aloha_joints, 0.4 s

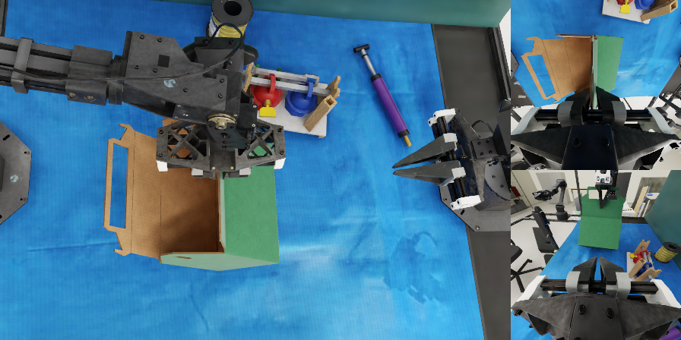R joints 6 -53 78 -2 -9 2, -30 -205 210, -11 96 -27, 99 12 0, 2. L joints -6 0 3 -1 80 -96, -48 88 248, -3 -13 -99, 0 -99 13, 2. Camera -249 189 892, 29 -22 -93, -5 -98 21
[-0.111, -0.002, 0.045, -0.017, 1.396, -1.679, 0.04, 0.109, -0.922, 1.353, -0.038, -0.159, 0.037, 0.03]

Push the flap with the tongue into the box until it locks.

[-0.118, 0.144, -0.158, 0.012, 1.471, -1.697, 0.00, 0.109, -0.919, 1.353, -0.043, -0.159, 0.041, 0.02]
